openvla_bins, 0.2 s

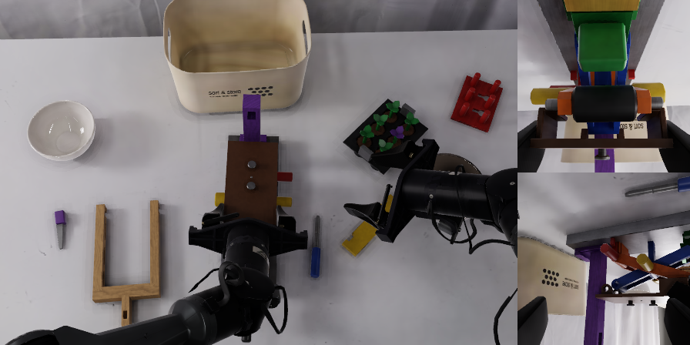R 162 18 908, -67 -8 74, -49 79 -36, 84. L -13 64 923, 2 -40 92, -100 -4 0, 79. Camera 968, 0 -45 -89

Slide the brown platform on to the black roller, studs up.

128 128 128 128 128 128 216 128 128 130 128 128 128 95
